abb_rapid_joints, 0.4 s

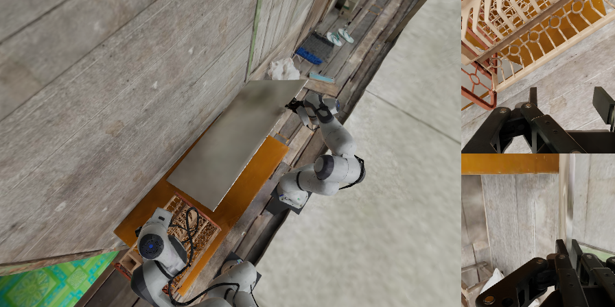R joints -31 -26 -33 -147 46 138 -6, 314 -711 321, 74 3 -67, 67 -1 74, 9. L joints -24 -39 14 -117 12 102 21, 425 324 576, 39 -3 -92, 51 84 18, 62. Camera 119 186 1576, 22 -30 -93, -80 -60 0
T_ROB_R: MoveAbsJ [-30.7,-25.7,-33.0,-146.7,46.0,137.6,-6.4], vmax, fine, tool0;
T_ROB_R: g_MoveTo 9.1;
T_ROB_L: MoveAbsJ [-23.8,-39.0,14.0,-117.1,11.8,102.2,21.1], vmax, fine, tool0;
T_ROB_L: g_MoveTo 61.5;

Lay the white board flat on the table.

T_ROB_R: MoveAbsJ [-27.0,-28.2,-44.7,-151.5,57.0,137.0,-24.5], vmax, fine, tool0;
T_ROB_R: g_MoveTo 0.2;
T_ROB_L: MoveAbsJ [-18.1,-48.2,15.3,-125.3,13.1,104.6,16.1], vmax, fine, tool0;
T_ROB_L: g_MoveTo 66.9;
